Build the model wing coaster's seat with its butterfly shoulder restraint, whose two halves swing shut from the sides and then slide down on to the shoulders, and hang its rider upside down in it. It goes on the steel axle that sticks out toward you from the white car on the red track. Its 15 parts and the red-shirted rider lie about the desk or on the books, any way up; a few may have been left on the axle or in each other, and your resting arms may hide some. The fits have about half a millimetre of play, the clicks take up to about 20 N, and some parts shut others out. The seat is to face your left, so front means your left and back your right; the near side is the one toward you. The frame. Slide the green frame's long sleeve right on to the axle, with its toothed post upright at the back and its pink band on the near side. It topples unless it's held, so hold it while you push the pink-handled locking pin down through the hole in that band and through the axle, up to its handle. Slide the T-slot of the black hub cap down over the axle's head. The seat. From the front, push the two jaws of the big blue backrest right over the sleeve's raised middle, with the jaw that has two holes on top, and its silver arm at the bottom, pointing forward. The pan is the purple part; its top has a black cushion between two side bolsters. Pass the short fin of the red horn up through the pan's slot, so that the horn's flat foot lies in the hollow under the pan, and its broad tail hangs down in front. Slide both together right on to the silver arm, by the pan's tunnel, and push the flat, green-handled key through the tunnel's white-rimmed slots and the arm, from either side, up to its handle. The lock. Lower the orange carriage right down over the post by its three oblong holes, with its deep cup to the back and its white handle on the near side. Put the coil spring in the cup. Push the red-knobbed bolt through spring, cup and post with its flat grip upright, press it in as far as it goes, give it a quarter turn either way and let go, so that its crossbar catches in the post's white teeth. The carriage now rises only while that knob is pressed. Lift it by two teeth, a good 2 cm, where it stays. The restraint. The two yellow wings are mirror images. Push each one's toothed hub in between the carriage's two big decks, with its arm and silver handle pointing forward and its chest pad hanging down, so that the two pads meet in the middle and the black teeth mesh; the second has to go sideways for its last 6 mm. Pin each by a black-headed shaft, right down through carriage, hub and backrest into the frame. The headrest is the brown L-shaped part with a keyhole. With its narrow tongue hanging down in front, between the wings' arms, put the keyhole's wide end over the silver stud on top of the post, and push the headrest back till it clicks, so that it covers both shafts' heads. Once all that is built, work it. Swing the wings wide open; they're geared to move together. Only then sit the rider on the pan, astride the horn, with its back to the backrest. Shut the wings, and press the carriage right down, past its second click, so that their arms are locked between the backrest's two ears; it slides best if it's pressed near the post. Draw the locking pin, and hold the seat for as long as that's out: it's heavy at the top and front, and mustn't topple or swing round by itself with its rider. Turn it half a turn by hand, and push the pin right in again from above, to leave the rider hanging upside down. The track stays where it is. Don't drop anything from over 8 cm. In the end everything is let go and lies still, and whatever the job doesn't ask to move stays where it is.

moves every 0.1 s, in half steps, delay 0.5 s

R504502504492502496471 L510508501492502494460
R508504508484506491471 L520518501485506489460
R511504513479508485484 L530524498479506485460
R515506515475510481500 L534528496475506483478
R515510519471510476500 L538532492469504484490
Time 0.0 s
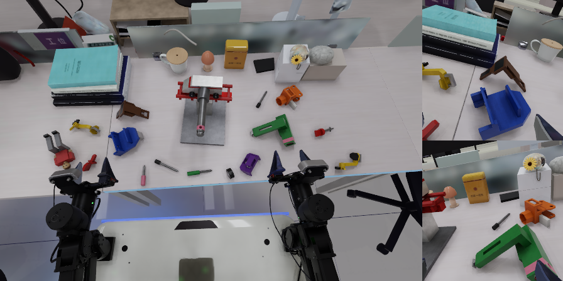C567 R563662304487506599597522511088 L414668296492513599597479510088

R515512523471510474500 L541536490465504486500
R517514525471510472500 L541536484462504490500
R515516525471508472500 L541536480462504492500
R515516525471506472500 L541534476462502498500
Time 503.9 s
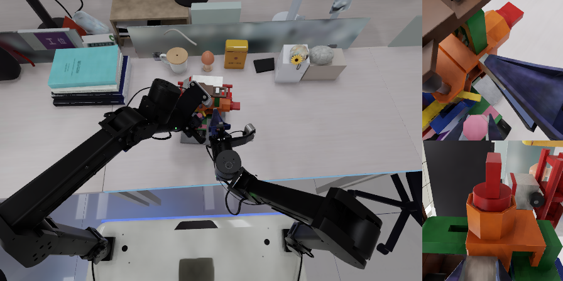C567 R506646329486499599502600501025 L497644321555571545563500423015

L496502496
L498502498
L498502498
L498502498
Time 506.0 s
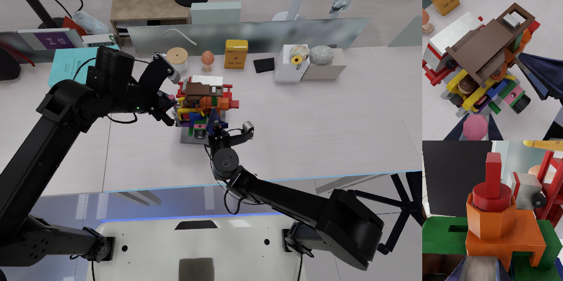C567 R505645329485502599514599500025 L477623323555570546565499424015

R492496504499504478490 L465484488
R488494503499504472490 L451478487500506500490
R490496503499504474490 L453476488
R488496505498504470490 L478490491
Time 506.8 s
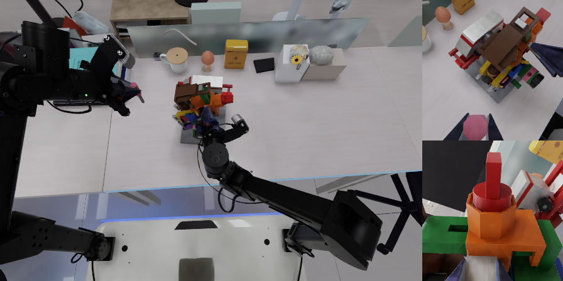C567 R499643329486508599544590499025 L457611322555569547565500424015

R482502505500504458490
R482504505500504458490
R482504505500504458490
R484506505498506458490
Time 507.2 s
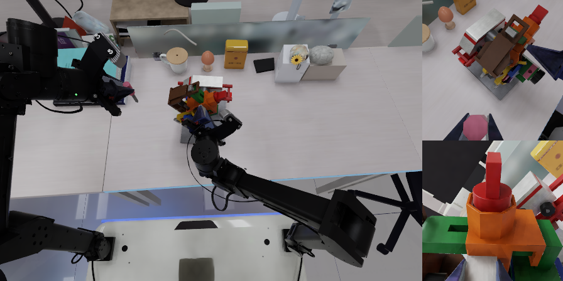C567 R495643330489512599563577498025 L457611321556569546564500423015

R484508505498506458490
R486510505500506460490
R486510505500504460490
R488512505500504458490
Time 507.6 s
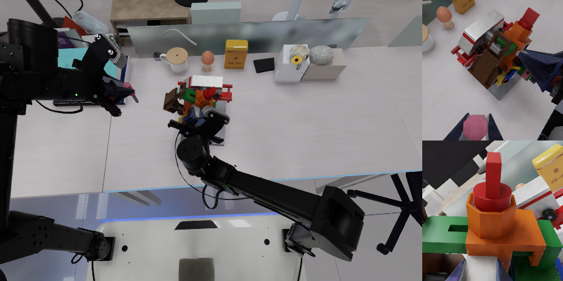C567 R491644330492516598582557497025 L457611321556569545563500422015

R488514505500504458490
R488514505500506458490
R490516505498506456490
R492516506500506458490
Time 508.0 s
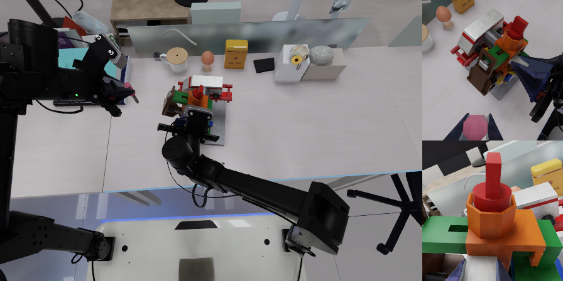C567 R486646330497518598595532497025 L457612321556569545563500422015

R494516506500504458490
R496516506500504458490
R496518506500506458490
R498520506500506458490
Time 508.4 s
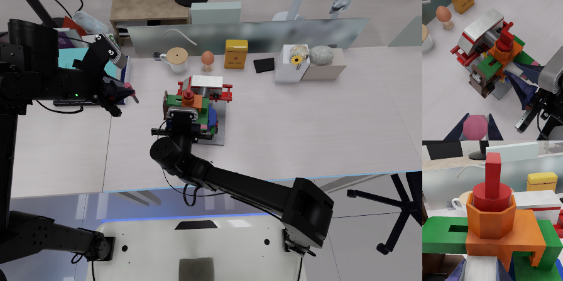C567 R482649330502520598600504497025 L457612321556569545563500422015

R500518506500506458490
R502518506500504458490
R502520504500504456490
R504520504500506456490
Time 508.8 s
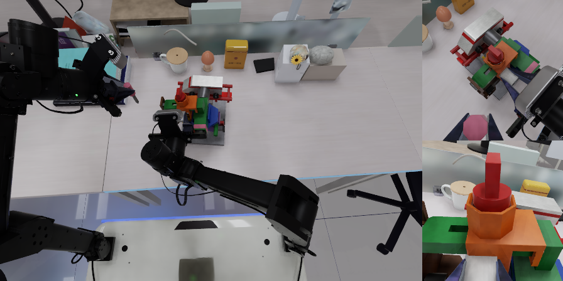C567 R480654330508519598596474497025 L457612321556569545563500422015

R506520504500506456490
R508520504502504456490
R510518505502504458490
R510518505502506458490
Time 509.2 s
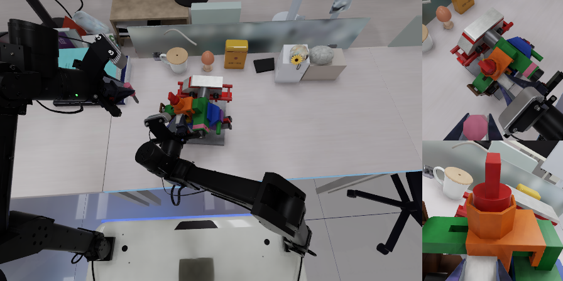C567 R478658330512518598588452498025 L457612321556569545563500422015

R512518505500506456490
R514518505500506456490
R516516503500506456490
R518516503502506456490
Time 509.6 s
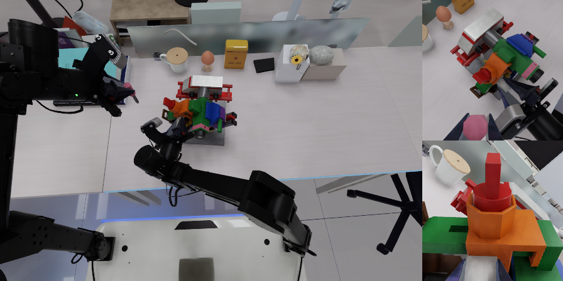C567 R478663330517515598571429499025 L457612321556569545563500422015

R520514503502504456490
R522512503500504458490
R520510503500506460490
R518506505500506470490
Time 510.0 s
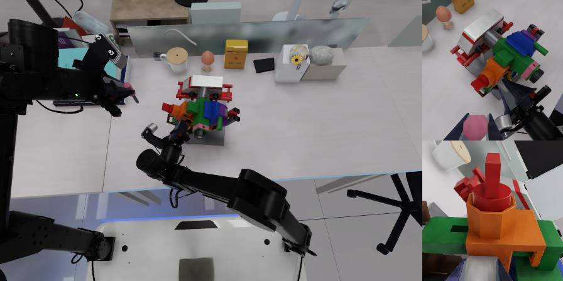C567 R480668330520511597549413499025 L457612321556569545563500422015

R518504503499506474490
R518504503499506474490
R518504505501506476490
R518502505501506478490
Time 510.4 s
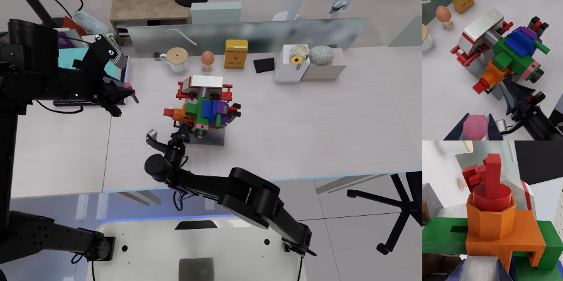C567 R482671330521505598526403500025 L457612321556569545563500422015

R518502503499506478490
R516500503499506482490
R514498505499506486490
R512496505498506492490
